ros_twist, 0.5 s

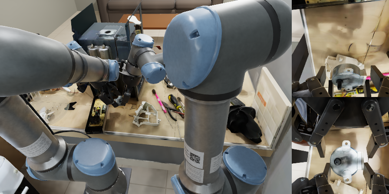R 352 204 121, -2 37 -93, 100 5 0, 53. L 350 235 117, 1 -47 -88, 100 3 0, 70. Camera -334 -11 746, 74 12 -66, 10 -99 -7

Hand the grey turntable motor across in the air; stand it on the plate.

right_twist: {linear: {x: 0.000, y: 0.000, z: 0.000}, angular: {x: 0.00, y: 0.00, z: 0.00}}
right_gripper: {position: 0.013}
left_twist: {linear: {x: 0.000, y: 0.000, z: 0.000}, angular: {x: 0.00, y: 0.00, z: 0.00}}
left_gripper: {position: 0.015}
